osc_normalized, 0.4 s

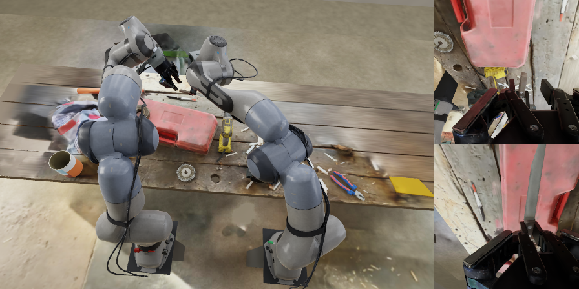R 644 189 297, 5 34 -94, -99 17 0, 15. L 659 262 323, -8 -46 -88, 98 -18 0, 45. Camera -96 30 1200, 46 2 -89, 8 -100 2

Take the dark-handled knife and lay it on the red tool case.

[0.005, 0.000, -0.004, 0.000, 0.000, 0.000, 1.00, 0.001, 0.002, 0.002, 0.000, 0.000, 0.000, -0.02]
